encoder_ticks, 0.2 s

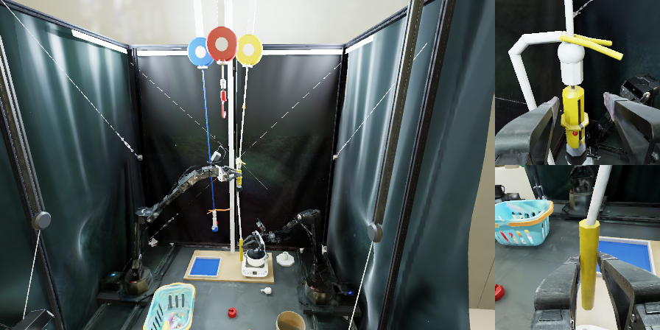R joints -54 11 38 -78 -77 43, 167 -70 206, -34 94 -6, 94 34 -6, 18. L joints 17 7 -48 8 41 -8, 182 -45 633, 38 -92 -2, -92 -38 1, 48. Camera -999 -168 1026, 96 6 -28, 6 -100 1
1439,2173,2481,1156,1175,2541,18,2245,2129,1502,2144,2511,1956,48

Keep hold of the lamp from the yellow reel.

1439,2173,2481,1156,1175,2541,0,2257,2150,1470,2138,2522,1968,49
